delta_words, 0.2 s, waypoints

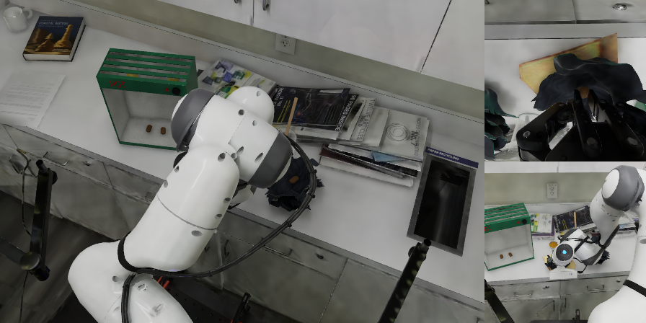R -65 1182 826, 23 84 50, -91 0 42, 17. Camera 1227, 0 80 60, 100 0 0

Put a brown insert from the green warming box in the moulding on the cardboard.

R right 1 down 13 near 1 tipaway 0 close 17
